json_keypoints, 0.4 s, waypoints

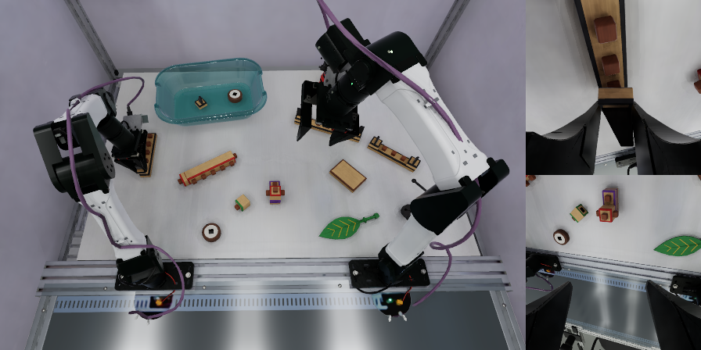R 240 -98 297, 22 29 -93, -1 -95 -30, 73. L 316 391 44, 1 -22 -98, -7 -97 22, 31. Camera -165 17 872, 48 0 -88, -1 -100 -1
{"right": {"points": [213.3, -133.6, 408.5, 240.7, -54.1, 311.1, 239.6, -142.7, 282.8]}, "left": {"points": [314.7, 417.3, 160.7, 313.9, 366.4, 49.1, 317.5, 415.9, 38.1]}}

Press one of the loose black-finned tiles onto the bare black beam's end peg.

{"right": {"points": [213.4, -133.5, 408.5, 240.9, -53.5, 311.3, 239.8, -143.1, 282.7]}, "left": {"points": [338.4, 407.4, 157.6, 322.7, 370.7, 42.9, 321.9, 407.9, 37.3]}}
